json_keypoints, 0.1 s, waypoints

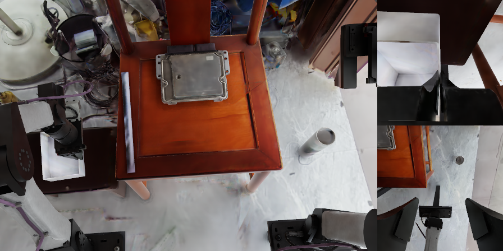R 268 -319 733, 46 1 -89, 0 -100 -1, 87. L 263 325 347, 0 0 -100, 10 -99 0, 2. Camera 13 3 1274, 32 0 -95, -7 -100 -2
{"right": {"points": [213.0, -320.5, 839.9, 268.2, -266.0, 733.9, 268.2, -373.0, 732.8]}, "left": {"points": [262.4, 325.3, 466.7, 263.9, 314.4, 346.7, 261.7, 336.0, 346.7]}}

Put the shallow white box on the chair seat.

{"right": {"points": [224.9, -337.9, 821.0, 278.3, -280.8, 715.4, 270.5, -387.3, 708.1]}, "left": {"points": [262.7, 315.1, 494.3, 264.7, 305.4, 374.3, 264.5, 325.4, 374.3]}}
